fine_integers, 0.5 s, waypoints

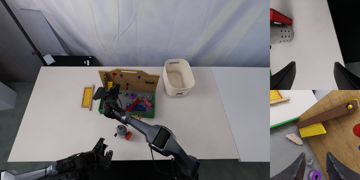R 411 111 200, 75 8 -65, 59 -50 63, 32. L 85 150 117, 26 -27 -93, -89 30 -34, 61. Camera -7 -1 988, 48 -3 -88, -2 -100 2
41136,11097,20029,22105,13200,10754,3230,8546,14968,11702,-17271,24883,-5830,6116

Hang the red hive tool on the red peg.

39368,6904,18492,18449,20133,6680,3308,8551,14965,11695,-17265,24881,-5832,6146
